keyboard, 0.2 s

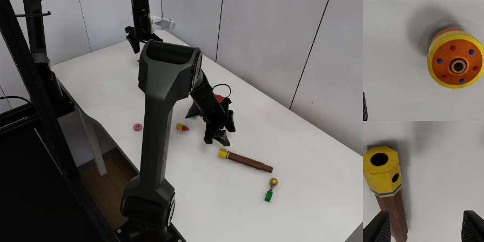R 142 634 599, 50 86 -9, 43 -15 89, 46. L -128 553 930, 1 100 -1, 77 -1 -64, 83. Camera 702, 0 69 72, 100 0 0

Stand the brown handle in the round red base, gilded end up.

R> d5 f2 s8 k2 l1
